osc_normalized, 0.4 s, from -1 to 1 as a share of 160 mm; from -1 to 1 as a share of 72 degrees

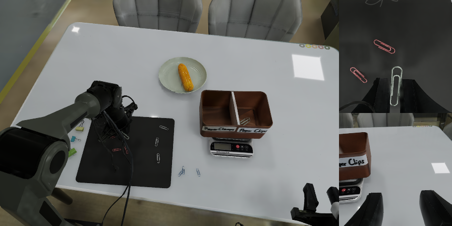R 191 -289 177, 95 0 -32, 1 -100 3, 36. L 317 248 46, 0 -2 -100, 89 -45 1, 8. Camera 4 35 733, 52 9 -85, 18 -98 0

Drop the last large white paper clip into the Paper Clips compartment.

[0.000, 0.000, 0.000, 0.000, 0.000, 0.000, 0.14, 0.000, -0.002, 0.002, 0.000, 0.000, 0.000, 0.90]
